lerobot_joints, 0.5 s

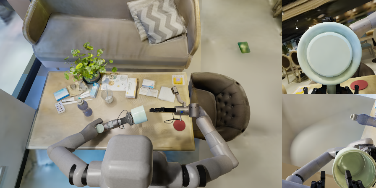R joints 21 50 -36 -92 101 59 48, 352 -85 293, -2 99 12, 23 12 -96, 39. L joints -31 47 79 -84 -38 -55 -18, 348 10 185, 24 -93 27, -91 -31 -26, 16. Camera -7 -39 1275, 43 2 -90, 1 -100 -2
{"right_j1.pos": 20.9, "right_j2.pos": 50.2, "right_j3.pos": -35.8, "right_j4.pos": -91.5, "right_j5.pos": 100.8, "right_j6.pos": 59.0, "right_j7.pos": 48.5, "right_grip.pos": 56, "left_j1.pos": -31.5, "left_j2.pos": 46.7, "left_j3.pos": 79.3, "left_j4.pos": -84.2, "left_j5.pos": -37.7, "left_j6.pos": -55.2, "left_j7.pos": -18.2, "left_grip.pos": 23}

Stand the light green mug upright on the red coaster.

{"right_j1.pos": 22.2, "right_j2.pos": 49.7, "right_j3.pos": -40.2, "right_j4.pos": -99.3, "right_j5.pos": 108.2, "right_j6.pos": 54.2, "right_j7.pos": 35.4, "right_grip.pos": 0, "left_j1.pos": -31.5, "left_j2.pos": 46.7, "left_j3.pos": 79.3, "left_j4.pos": -84.2, "left_j5.pos": -37.7, "left_j6.pos": -55.2, "left_j7.pos": -18.2, "left_grip.pos": 0}
